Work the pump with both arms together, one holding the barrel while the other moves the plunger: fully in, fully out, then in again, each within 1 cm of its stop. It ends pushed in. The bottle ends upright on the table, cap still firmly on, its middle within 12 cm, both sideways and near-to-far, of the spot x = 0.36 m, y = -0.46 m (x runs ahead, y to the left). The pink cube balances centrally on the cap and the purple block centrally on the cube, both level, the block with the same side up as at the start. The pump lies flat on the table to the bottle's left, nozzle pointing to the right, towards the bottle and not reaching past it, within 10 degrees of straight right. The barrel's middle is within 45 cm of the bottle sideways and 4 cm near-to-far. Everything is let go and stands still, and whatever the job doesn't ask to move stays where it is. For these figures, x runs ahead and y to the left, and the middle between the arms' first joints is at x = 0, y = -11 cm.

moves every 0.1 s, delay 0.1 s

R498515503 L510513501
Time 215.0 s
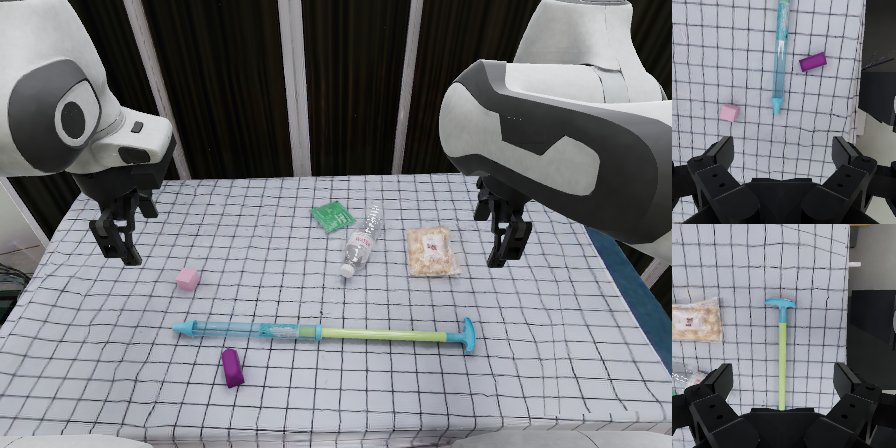C544 R555617357498600503498503400085e554534237 L427615357500600505504505400085e430534236

R495530506 L521525503499501500500
R491550511499501499489 L534543505499502500500
R490557513499501499489 L539548508
R489559514499501499485 L541551507499502500493
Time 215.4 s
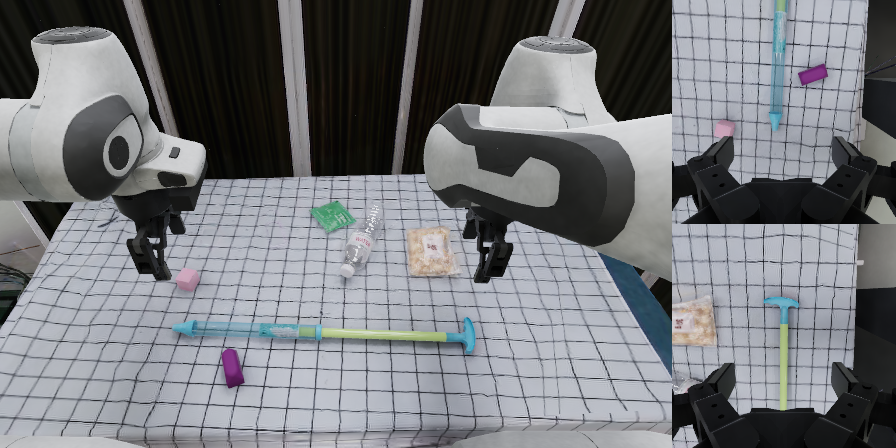C544 R552631360499600502498502400078e554531244 L437627358500600503502503400085e429532242

R490558513499501500493 L541550507499502500493
R491550512499501500490 L539550508499501500493
R492543511500501500495 L538550507500502500500
R495529508500501500495 L535553506499502500500
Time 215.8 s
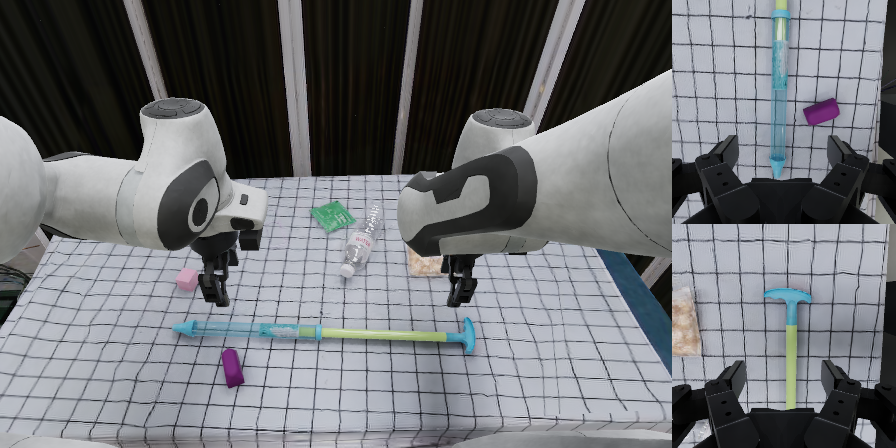C544 R549654364500600500497500400063e553526265 L454649361500600501499501400076e431527260

R496521505 L532555506499501500500
R498508503 L522551506499501500496
R498502502 L514545505
L505530504
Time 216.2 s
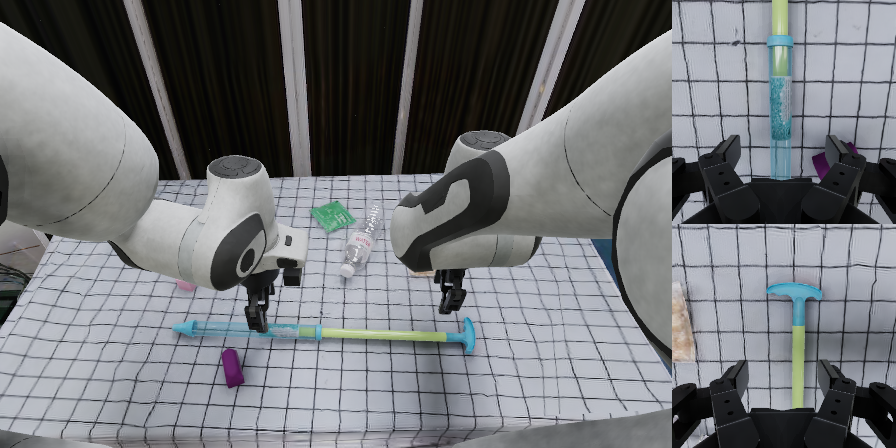C544 R547661366500600500496500400060e553526274 L466671362500600500496500400072e436527285

L502522502
L500509502
L499502501
L499499502
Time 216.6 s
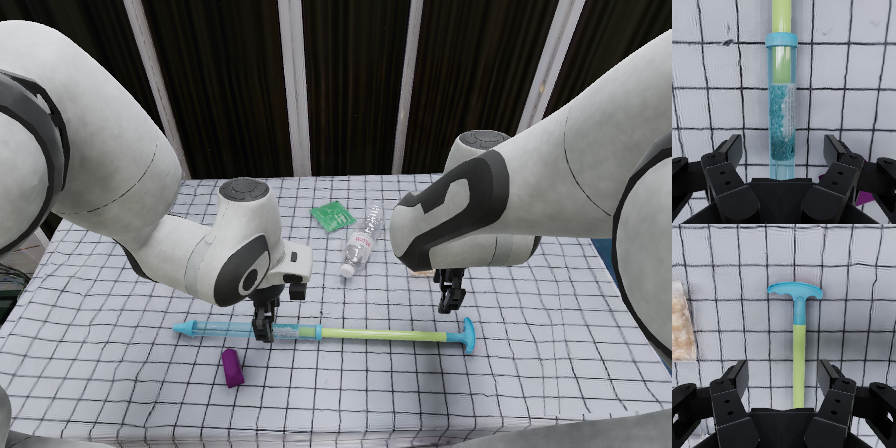C544 R547661366500600500496500400060e553526274 L467679363500600500496500400071e437529295

hold
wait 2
L500505500
L500509500
L500514501500500500494
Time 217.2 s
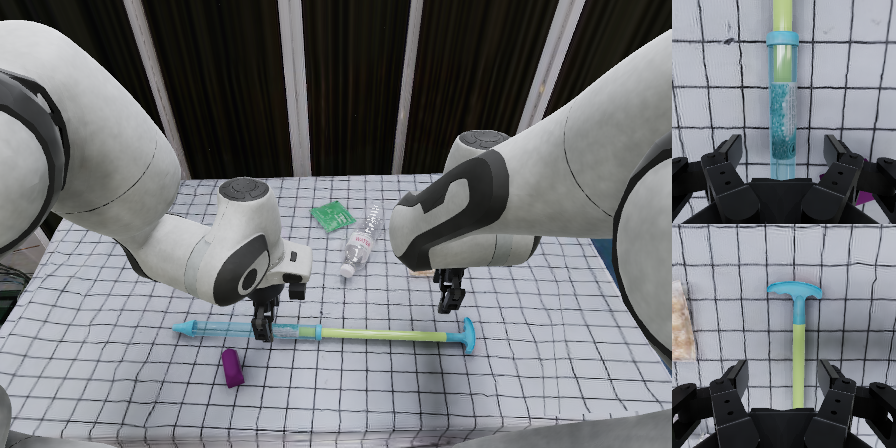C544 R547661366500600500496500400060e553526274 L467680363500600500496500400071e437530296

L499515501500500500494
L499513501500500500494
L500511501
L501508501501500500460
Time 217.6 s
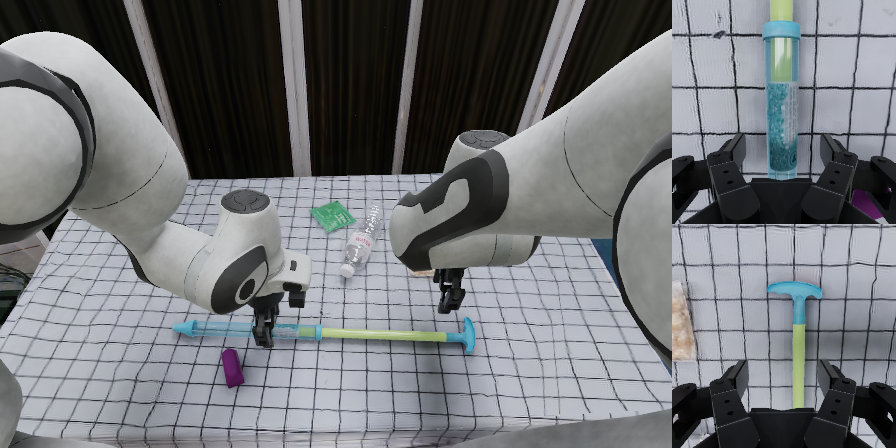C544 R547661366500600500496500400060e553526274 L466685363500600499496499400064e437532302

L501507500501500500460
L501503500500500500460
L500500500500500500460
L501499501500500500460
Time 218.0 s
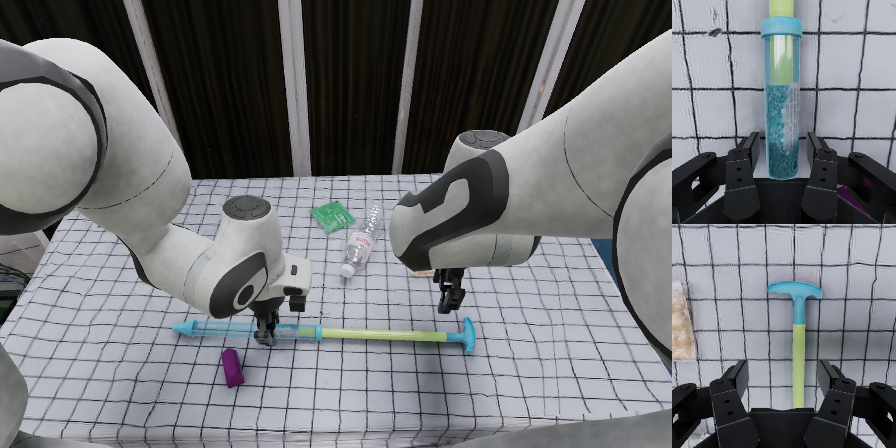C544 R547661366500600500496500400060e553526274 L466687363500600500496500400037e437533304

L500499500500500500468
L500499500500500500472
L500499500500500500472
L500487500500500500472
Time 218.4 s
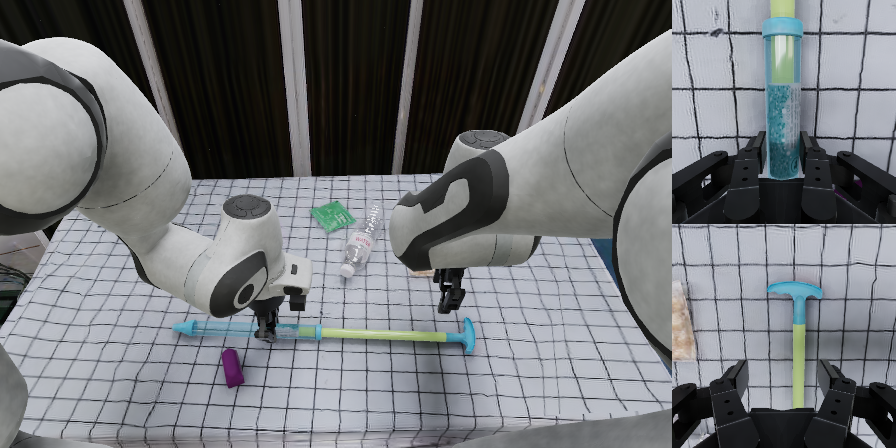C544 R547661366500600500496500400060e553526274 L466687363500600500496500400028e437532303

L501475499
L500458499
L498452499
L488467508
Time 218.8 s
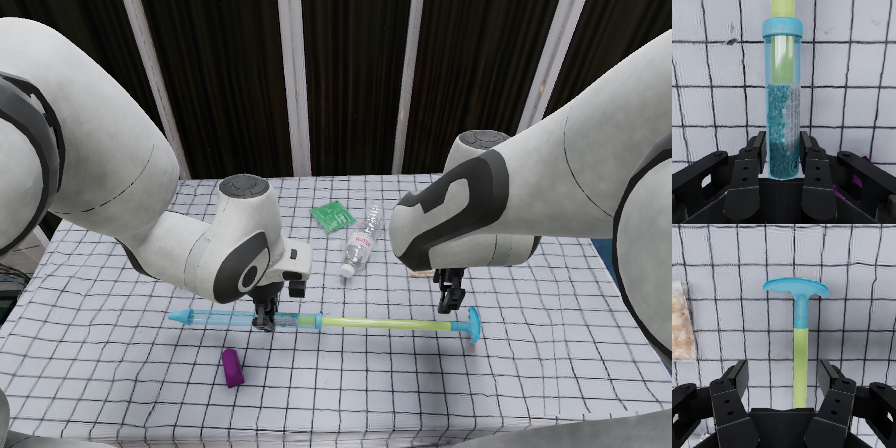C544 R547661366500600500496500400060e553526274 L466675363500600500496500400028e436529293

L479485515
L479501517
L486501513
L496500505
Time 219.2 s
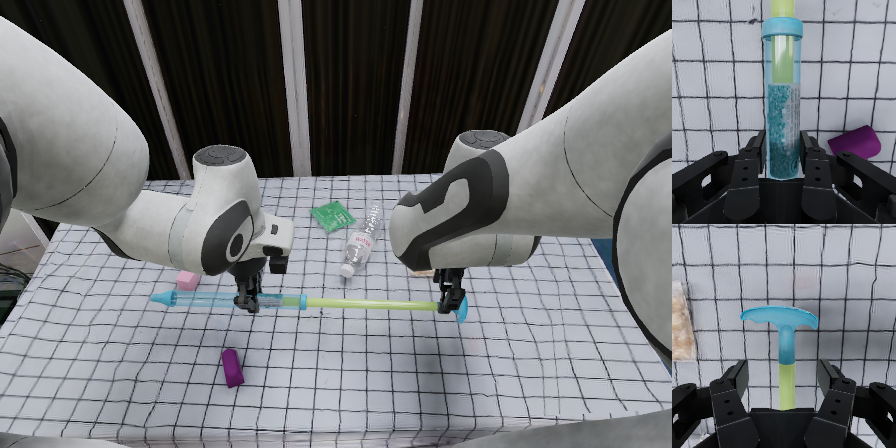C544 R547661366500600500496500400060e553526274 L459668368500600500496500400028e435527286

L498501501
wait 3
R501504500
R501509500
R501514500500500500491
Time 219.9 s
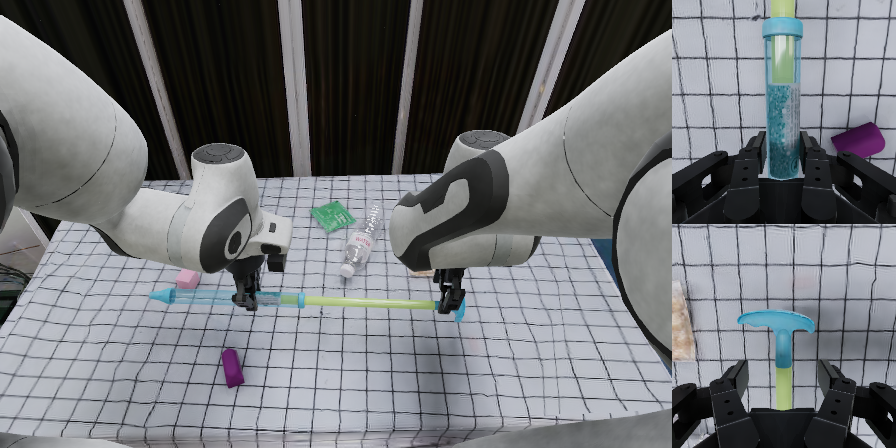C544 R547662366500600500496500400060e553526275 L458668369500600500496500400028e435527287

R502516501500500500491
R502514501500500500490
R503512501
R502509500501500499460
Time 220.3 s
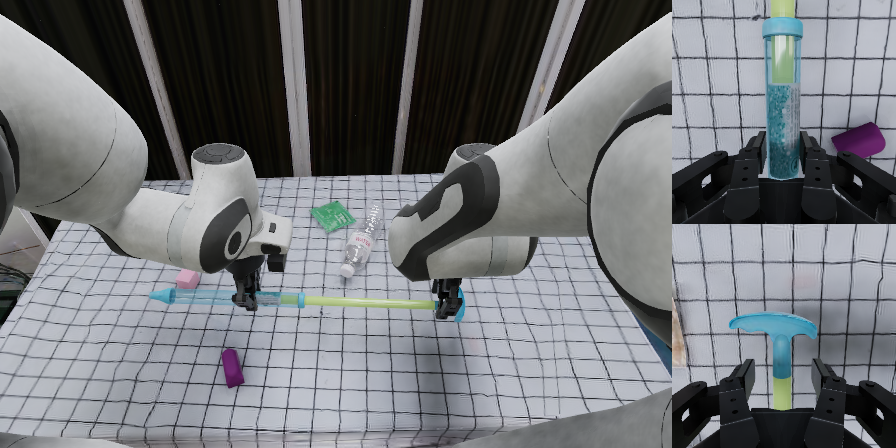C544 R547667366500600499496499400048e552526280 L458668369500600500496500400028e435527287

R502507500501499499460
R502504501501499500460
R502502501500500500466
R502501501500500500476
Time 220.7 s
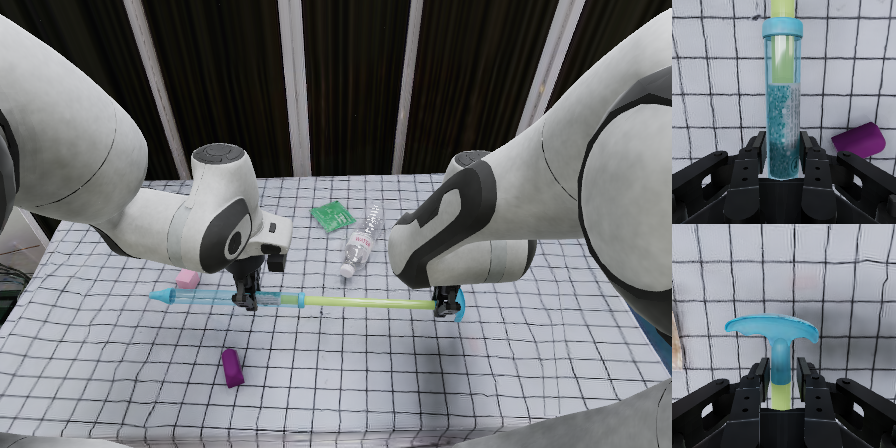C544 R547669365500600500496500400021e552526282 L458668369500600500496500400028e435527287

R501501500500500500483
R484501501500500500484
R467501502500500500484
R443501503
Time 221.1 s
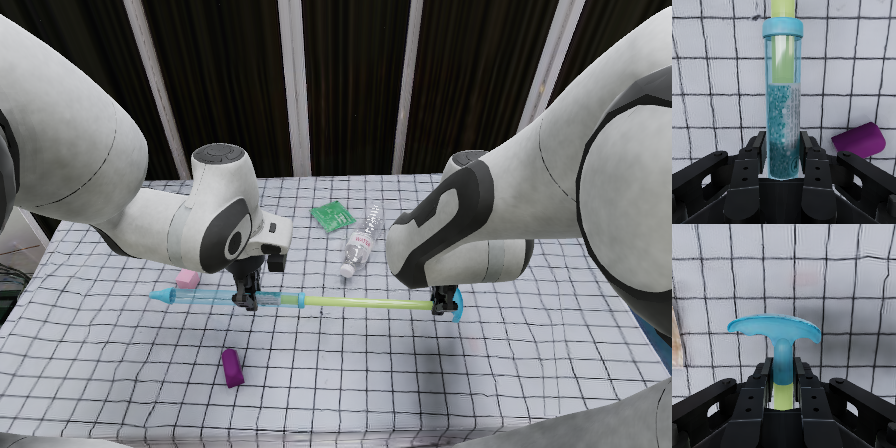C544 R544669366500600500496500400017e552526282 L458668369500600500496500400028e435527287

R434501504
R431500504
R433500504
R446501503
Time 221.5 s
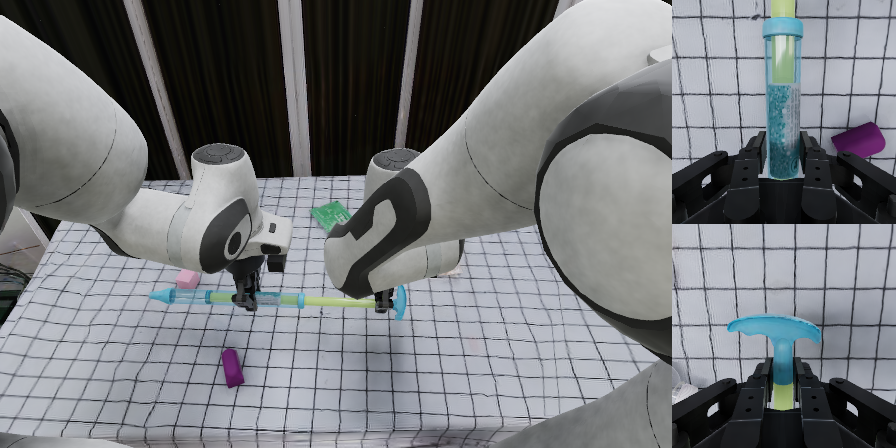C544 R516669367500600500496500400017e547527287 L458669369500600500496500400028e435527287

R457501503
R477501501
R488501500
R498501499
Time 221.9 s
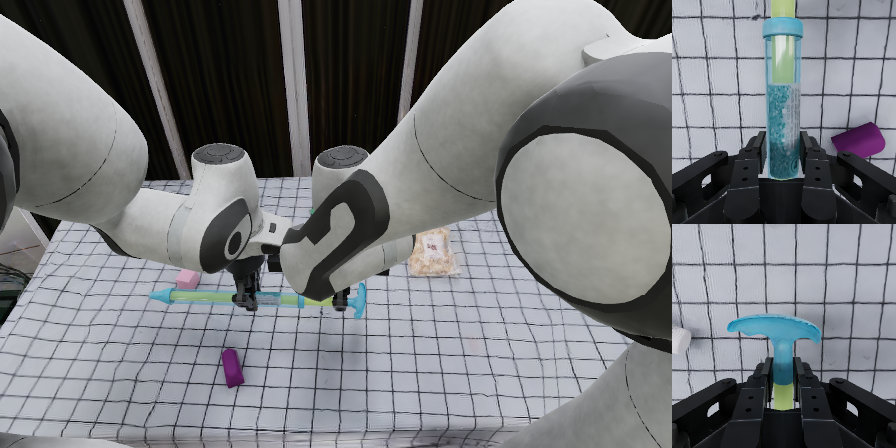C544 R501668368499600500496500400017e543528292 L458668369500600500496500400028e435527287

hold
hold
hold
hold
hold
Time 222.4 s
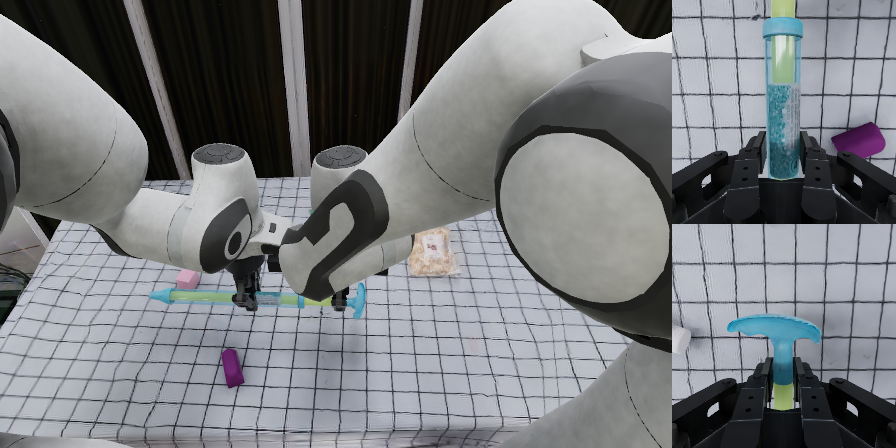C544 R500669368500600500496500400017e544528292 L458669369500600500496500400028e435527287

R514501499
R529501498
R550501497
R558501496
